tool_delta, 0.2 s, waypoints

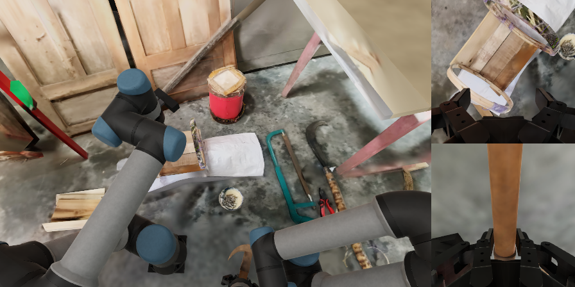R 72 1017 64, 12 94 32, -95 1 31, 29. L -202 737 490, 5 100 9, 73 3 -69, 85. Camera 1087, -2 85 53, 100 2 0

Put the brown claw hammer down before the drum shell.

R501507498500500503472 L500500500
